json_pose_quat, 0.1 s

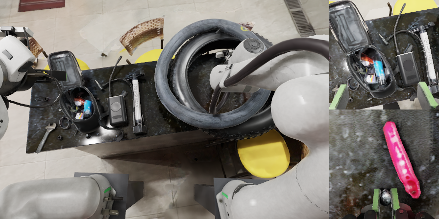R 516 -269 18, 7 2 -100, 30 -95 0, 18. L 346 360 379, 46 -1 -89, 2 -100 2, 91. Camera 67 -5 907, 33 3 -94, 4 -100 -1
{"right": {"position": [0.516, -0.269, 0.018], "rotation": [0.007, -0.988, -0.150, -0.035], "gripper": 0.018}, "left": {"position": [0.346, 0.360, 0.379], "rotation": [0.008, 0.971, 0.013, 0.239], "gripper": 0.091}}

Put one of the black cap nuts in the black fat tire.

{"right": {"gripper": 0.004}}
